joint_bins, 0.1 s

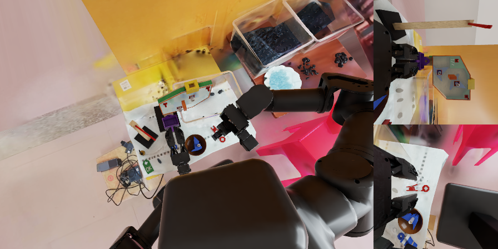R joints 136 -116 -105 -120 49 -41 68, 253 -218 54, 0 0 -100, -19 98 0, 47. L joints -4 21 -69 -76 3 -35 57, 361 -9 96, 98 -18 6, -18 -98 -1, 9. Camera 158 26 900, 24 -13 -96, -45 -89 1

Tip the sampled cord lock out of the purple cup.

128 128 128 128 128 128 128 147 126 127 129 130 130 128 126 0
